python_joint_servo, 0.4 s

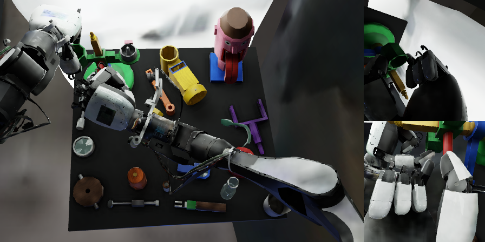R joints -29 -108 99 -23 49 -113, 546 155 132, 57 47 -68, 2 -83 -55, 19, tips 42 89 60, 44 45 65, 24 70 -1, 38 69 -17, 50 68 -32. L joints 8 -69 91 45 21 17, 611 220 133, 5 -31 -95, 100 5 3, 42, tips 22 -101 77, 22 -31 79, 20 -72 15, 37 -71 4, 53 -69 -8. Camera 150 -3 854, 37 -2 -93, -3 -100 0
right.servo_j([-0.512, -1.880, 1.734, -0.395, 0.858, -1.980])
right.gripper.move(0.019)
right.move_thumb(0.042, 0.089, 0.060)
right.move_index(0.044, 0.045, 0.065)
right.move_middle(0.024, 0.070, -0.001)
right.move_ring(0.038, 0.069, -0.017)
right.move_little(0.050, 0.068, -0.032)
left.servo_j([0.146, -1.204, 1.591, 0.787, 0.363, 0.304])
left.gripper.move(0.042)
left.move_thumb(0.022, -0.101, 0.077)
left.move_index(0.022, -0.031, 0.079)
left.move_middle(0.020, -0.072, 0.015)
left.move_ring(0.037, -0.071, 0.004)
left.move_little(0.053, -0.069, -0.008)

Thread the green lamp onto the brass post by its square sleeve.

right.servo_j([-0.511, -1.832, 1.653, -0.360, 0.835, -2.027])
right.gripper.move(0.025)
right.move_thumb(0.042, 0.088, 0.060)
left.gripper.move(0.000)
